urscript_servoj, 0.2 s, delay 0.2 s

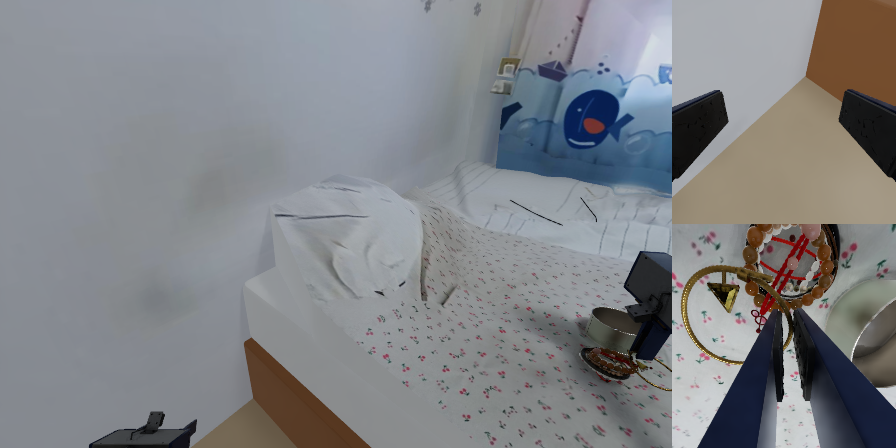R joints -29 42 71 -64 46 119 -90, 543 -577 80, 0 -1 -100, 99 -15 0, 7. L joints -78 -89 104 -102 18 45 -21, 572 388 -200, 73 1 -68, 1 -100 -1, 86. Torso joints 138. Base. Camera 107 -1 561, 90 0 -44, 0 -100 0
servoj([-0.5105, 0.7272, 1.2350, -1.1116, 0.8027, 2.0744, -1.5761]) # right
rq_move(235) # right
servoj([-1.3574, -1.5512, 1.8191, -1.7780, 0.3130, 0.7786, -0.3715]) # left
rq_move(0) # left
set_torso([0.138])
set_base([0.000, 0.000, 0.0000])

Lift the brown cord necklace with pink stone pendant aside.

servoj([-0.5898, 0.6686, 1.3103, -1.1940, 0.8314, 2.1063, -1.3224]) # right
rq_move(246) # right
set_base([0.000, 0.000, -0.0007])
